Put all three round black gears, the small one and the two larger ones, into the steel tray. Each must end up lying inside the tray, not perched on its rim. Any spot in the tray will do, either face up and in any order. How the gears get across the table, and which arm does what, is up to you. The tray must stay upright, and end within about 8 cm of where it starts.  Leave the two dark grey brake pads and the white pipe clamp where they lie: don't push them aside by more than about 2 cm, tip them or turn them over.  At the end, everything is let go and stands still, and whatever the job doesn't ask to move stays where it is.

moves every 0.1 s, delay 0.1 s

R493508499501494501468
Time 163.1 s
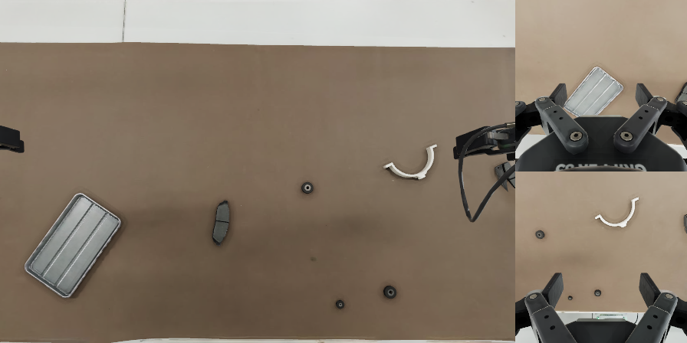C582 R597640278497600496600503498087e605585162 L390647280500600501599500511088e402585160

R485516499502489502468
R475526498504482504468
R467533495505478505484
R472526492504483505500
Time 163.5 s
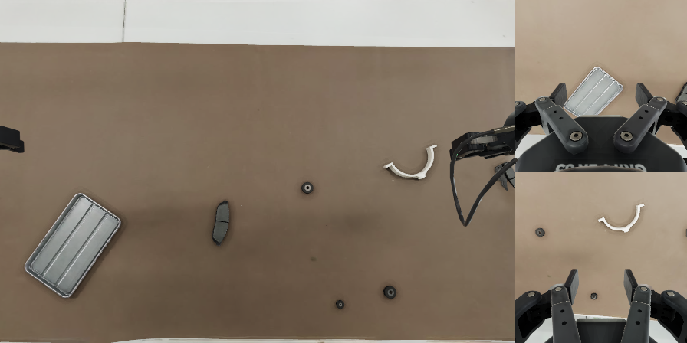C582 R594644280497600497599503510056e605584162 L390647280500600501599500511088e402585160

R471526488505482506500
R469525487506479507500
R475518487505483506500
R472521485505482506500
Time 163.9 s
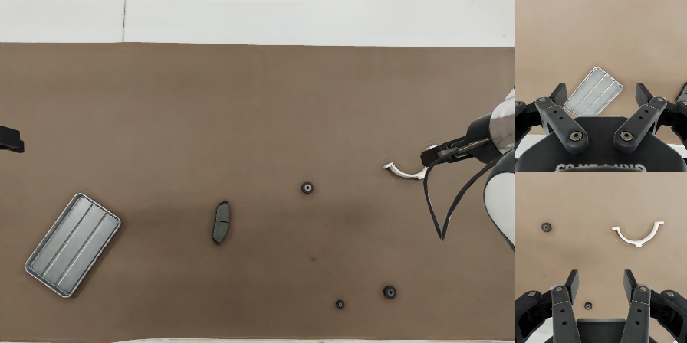C582 R586654280493600500595506529055e604584161 L390647280500600501599500511088e402585160

R469524486506480507500
R474519488505484506500
R473522487505483506500
R470525487505480507500
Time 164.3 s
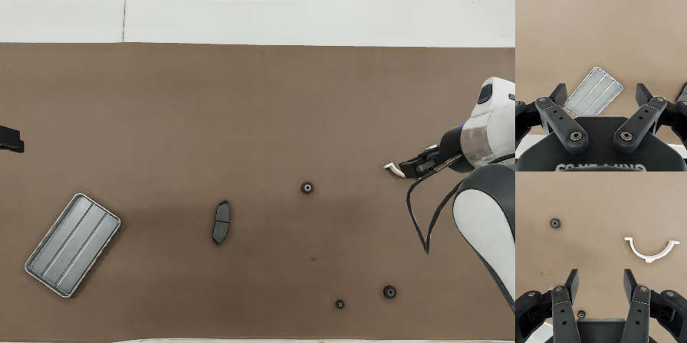C582 R579661279489599502588509546055e604584159 L390647280500600501599500511088e402585160

R475518488505484506500
R473522488505483506500
R470524488506480507500
R475518489505484506500
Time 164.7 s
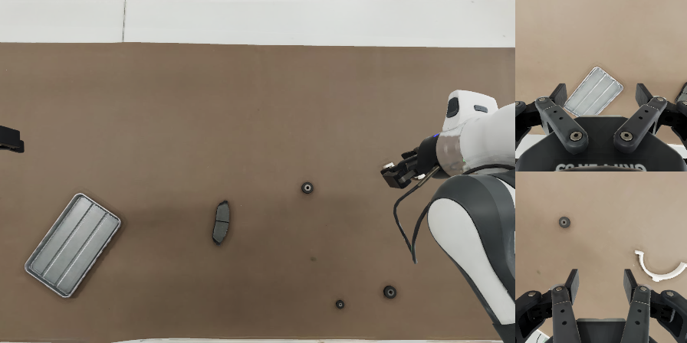C582 R572669278484599503578510562055e603584159 L390647280500600501599500511088e402585160

R473522489505483506500
R471525490505480506500
R475519491504484506500
R473524492505483506500
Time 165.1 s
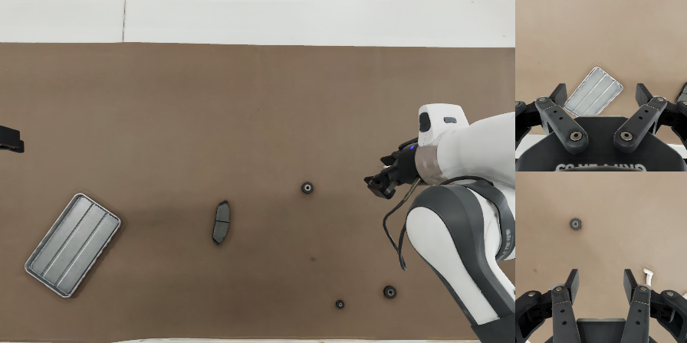C582 R565676276479598504564510576055e602584159 L390647280500600501599500511088e402585160

R470528494505480506500
R475523495504484505500
R473527495504483506500
R470530496505480507500
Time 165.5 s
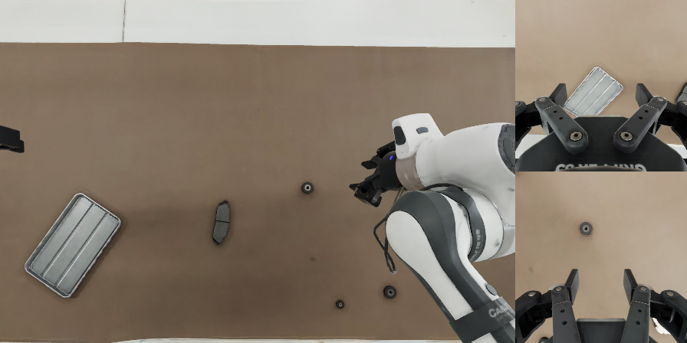C582 R559683274475597503549509587055e601584160 L390647280500600501599500511088e402585160

R476523497504484506500
R474527496505483505500
R471530496505481506500
R476523496504485505500
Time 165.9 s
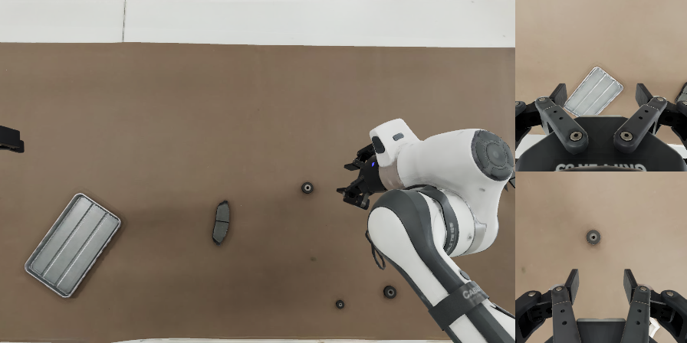C582 R552691274470596502531508595055e600585164 L390647280500600501599500511088e402585160

R475527496504483506500
R473530496505481506500
R478524497505484506500
R479526497504485505500
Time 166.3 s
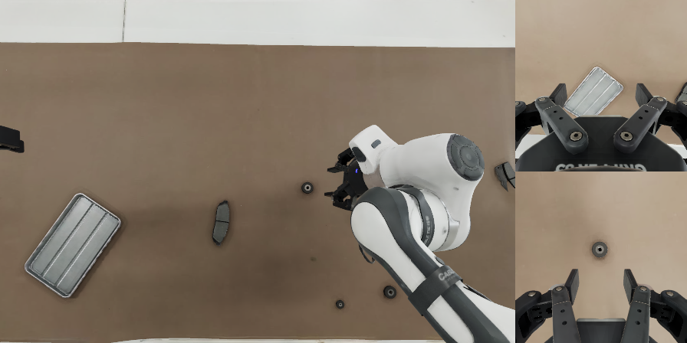C582 R546700273466594499513505599055e598587169 L390647280500600501599500511088e402585160

R480524497504486505500
R481522498504486505500
R483518499504489504500
R486515500503493503500
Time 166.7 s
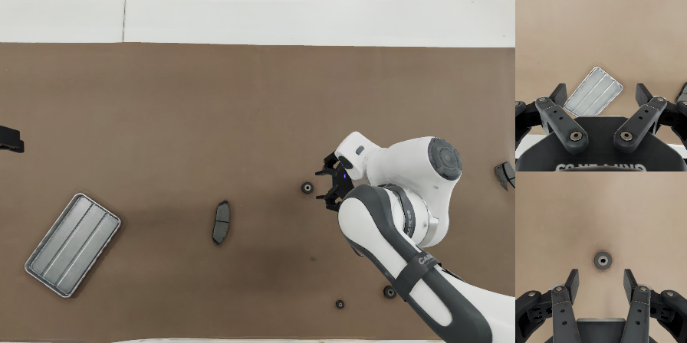C582 R542707272464593497497502600055e597589174 L390647280500600501599500511088e402585160

R488512500502497503500
R489510501501499503500
R490509501
R490509501
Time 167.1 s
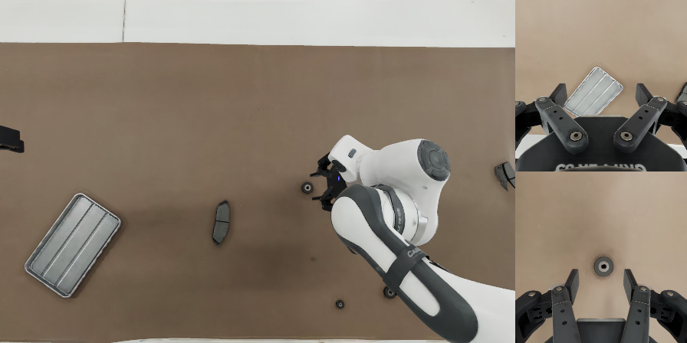C582 R540712271463593496493501600055e596591176 L390647280500600501599500511088e402585160

R490509501
R490509501
R491507501
R492504501
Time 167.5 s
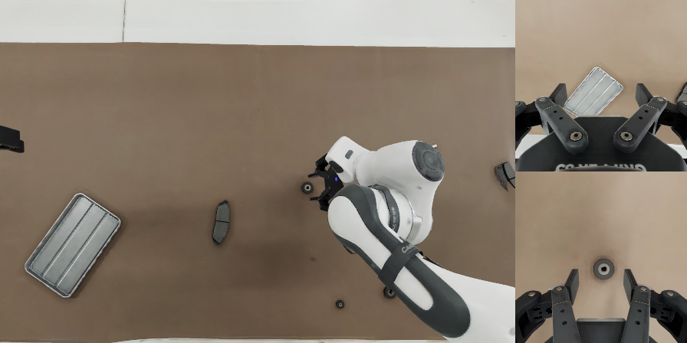C582 R539714271463593496493501600055e595592178 L390647280500600501599500511088e402585160

R492501501
R492499501
R492499501
R492499501
R493499501
R493499501
R493499501
R493499501
R493499501
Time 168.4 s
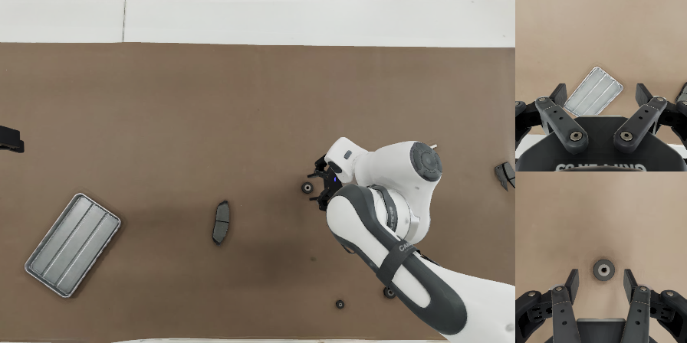C582 R539715271463593496493501600055e595592178 L390647280500600501599500511088e402585160

R494499500
R496500500
hold
hold
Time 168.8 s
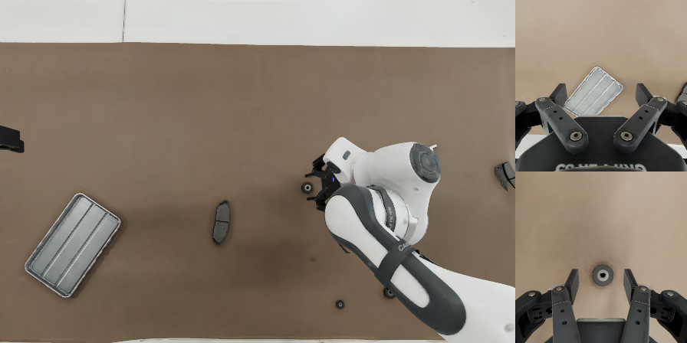C582 R537715271461592497493500600055e595592178 L390647280500600501599500511088e402585160

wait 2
R500504500
R500506500
R501507500
R501509500
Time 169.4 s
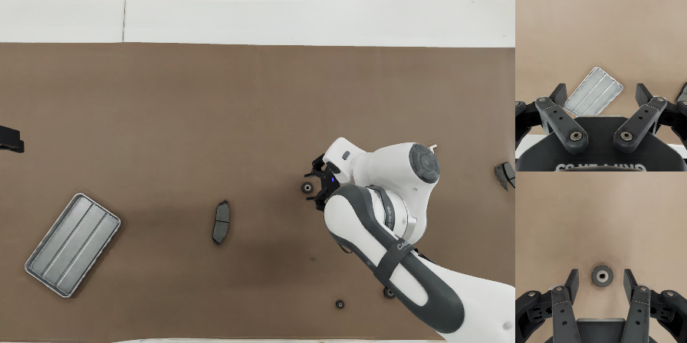C582 R537716272461592497493500600055e595592179 L390647280500600501599500511088e402585160

R501509500
R500508500
R500508500
R500508500
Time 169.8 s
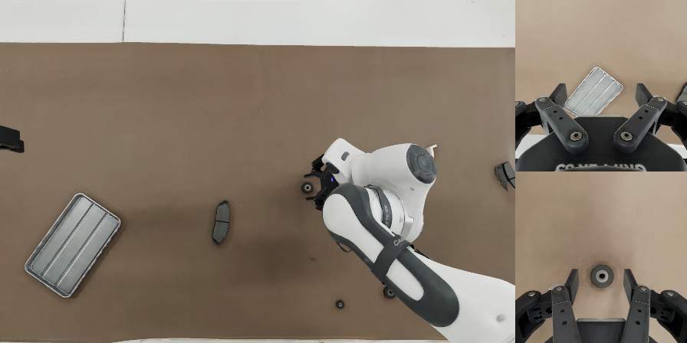C582 R537719272461592497493500600055e594593180 L390647280500600501599500511088e402585160

R500507500
R499508500
R499508500
R499507500
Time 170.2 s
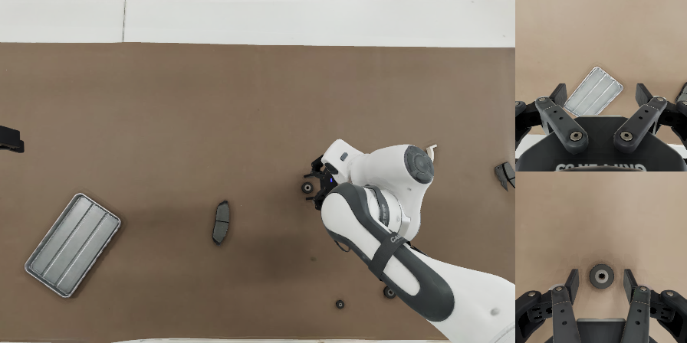C582 R537721272461592497493500600055e594594182 L390647280500600501599500511088e402585160

R499505500
R499502500
hold
R498499500
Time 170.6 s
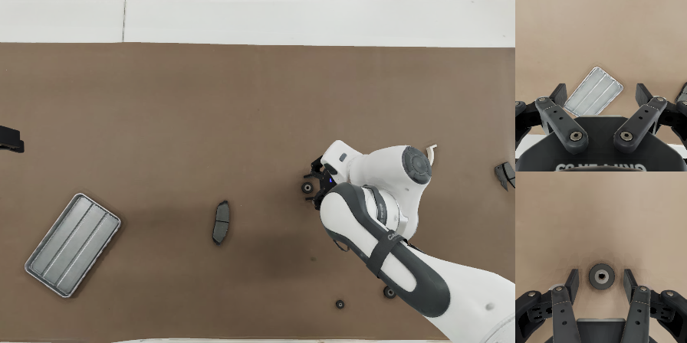C582 R538723272461592497493500600055e594595183 L390647280500600501599500511088e402585160

R498499500
R498499500
hold
hold
hold
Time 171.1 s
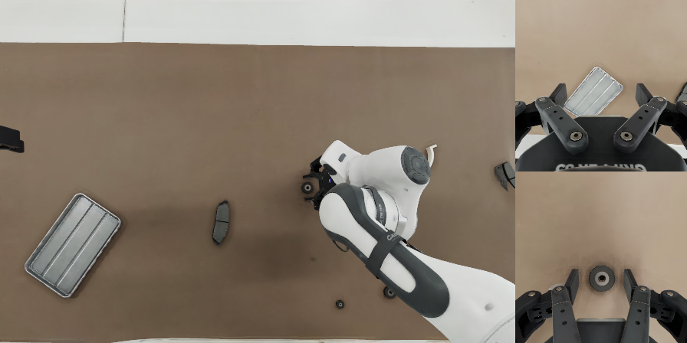C582 R537723272461592497493500600055e594595183 L390647280500600501599500511088e402585160

hold
R501499501500500500460
R501499501500500500460
R501499501500500500460
R501499501500500500460
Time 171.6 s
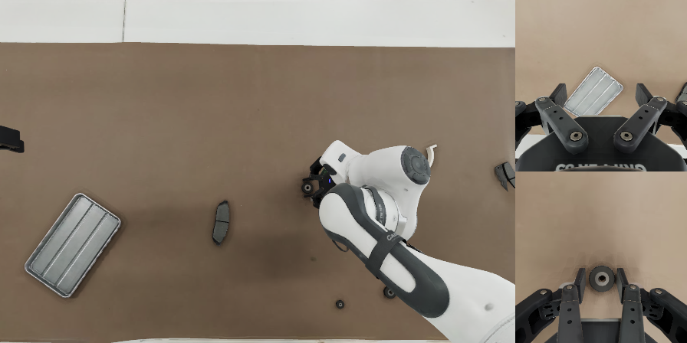C582 R537723272461592497493500600035e594595183 L390647280500600501599500511088e402585160

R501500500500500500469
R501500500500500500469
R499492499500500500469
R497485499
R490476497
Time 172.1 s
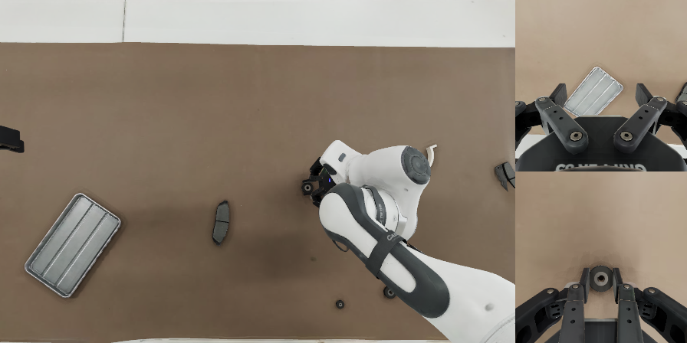C582 R537722272461592497493500600030e594594182 L390647280500600501599500511088e402585160

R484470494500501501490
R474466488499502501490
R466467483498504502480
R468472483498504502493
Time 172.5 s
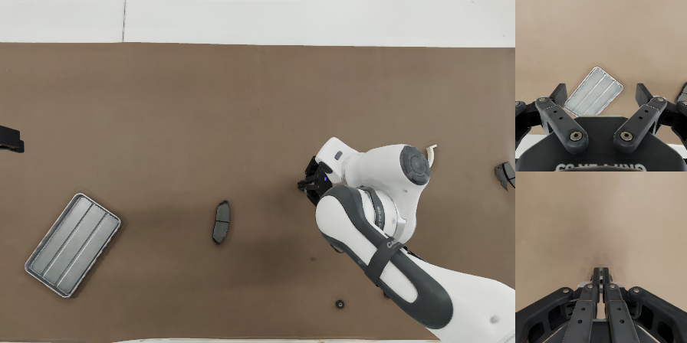C582 R531716273459591500494498600003e593593180 L390647280500600501599500511088e402585160

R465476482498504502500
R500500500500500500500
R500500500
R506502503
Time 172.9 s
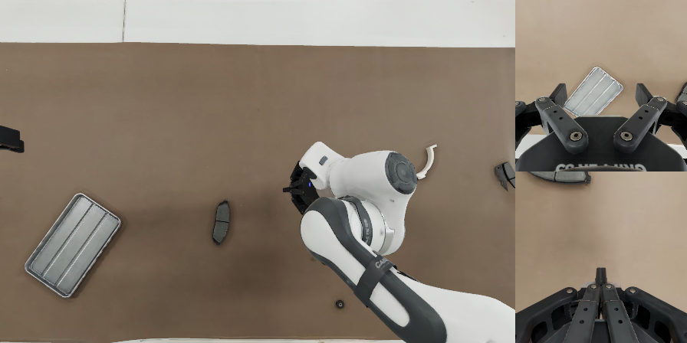C582 R523711270457591500495498600000e592592177 L390647280500600501599500511088e402585160

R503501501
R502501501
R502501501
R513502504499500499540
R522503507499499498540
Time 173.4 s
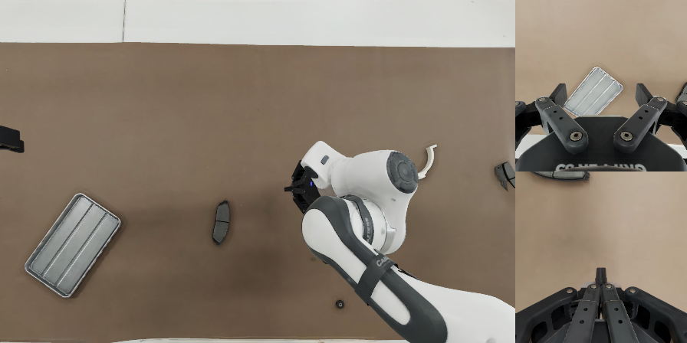C582 R523711270458591500495498600000e592592177 L390647280500600501599500511088e402585160

R522503506499499498540
R525506506498498498540
R523508503497498497530
R522509502497498497518
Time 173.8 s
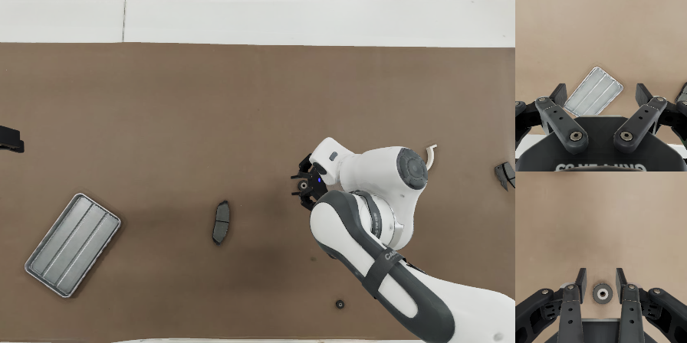C582 R528712272458591501496497600044e593592178 L390647280500600501599500511088e402585160

R517507501497498497505
R514509500497497497500
R511509500498497497500
R511511500498497497500
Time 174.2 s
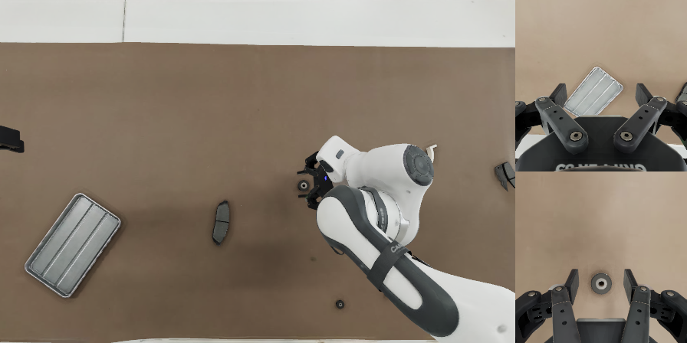C582 R532714273459591500496498600055e594592179 L390647280500600501599500511088e402585160

R511511501498497497500
R511512501498498497500
R511511502498498497500
R510509502499498497500
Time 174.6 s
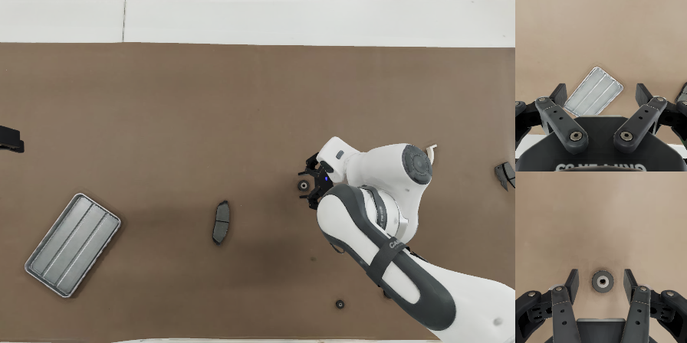C582 R533716273459591499495499600055e593593180 L390647280500600501599500511088e402585160

R509506503499498497500
R508504503499498498500
R507502503500498498500
R507502502500498498500
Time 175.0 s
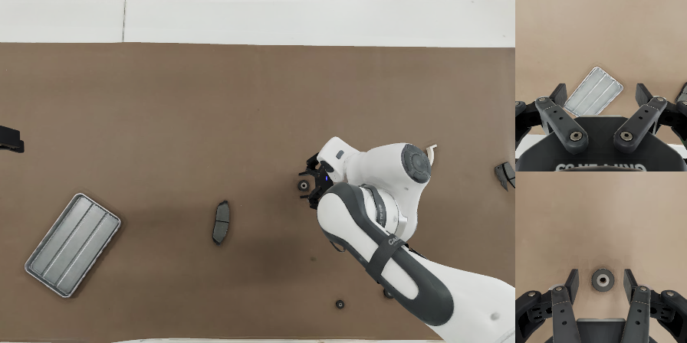C582 R533718273459591498495500600055e593594181 L390647280500600501599500511088e402585160

R507502502
R507502501
R507502501
R507502501
R507502501
R507502501
R506502501
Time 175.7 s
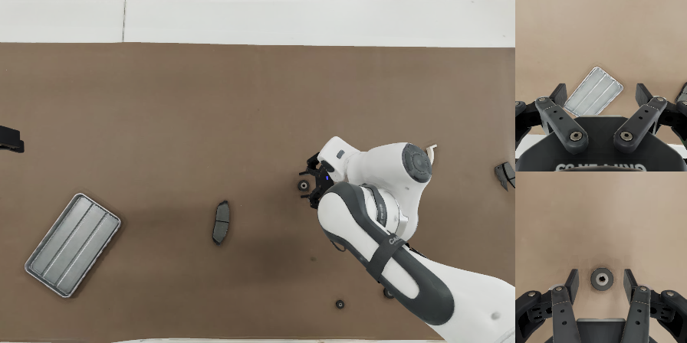C582 R534718273459591498494499600055e594594181 L390647280500600501599500511088e402585160

R504502500
hold
hold
hold
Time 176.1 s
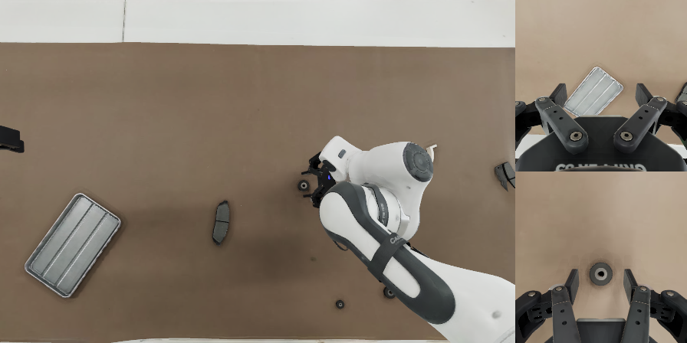C582 R535718273461592498493499600055e594594181 L390647280500600501599500511088e402585160

hold
R498502499
R498505499498500499500
R497507499
R496509500
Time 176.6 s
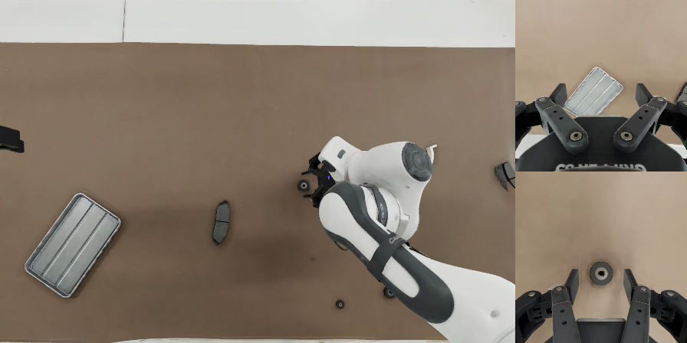C582 R536719273461592498492499600055e594594182 L390647280500600501599500511088e402585160

R495509500
R495509500
R495506500
R496503500
